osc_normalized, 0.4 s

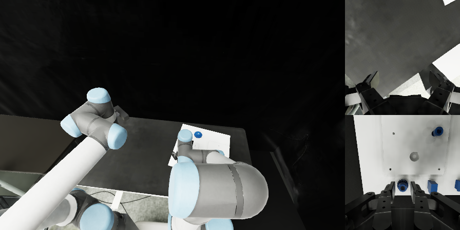R 360 -110 41, 0 0 -100, -27 -96 0, 27. L 336 247 307, 3 0 -100, -68 -74 -2, 85. Camera -127 -43 964, 70 1 -71, 3 -100 3

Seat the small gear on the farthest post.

[0.006, 0.000, -0.001, 0.000, -0.004, 0.000, 0.43, 0.000, 0.000, 0.000, 0.000, 0.000, 0.000, -1.00]
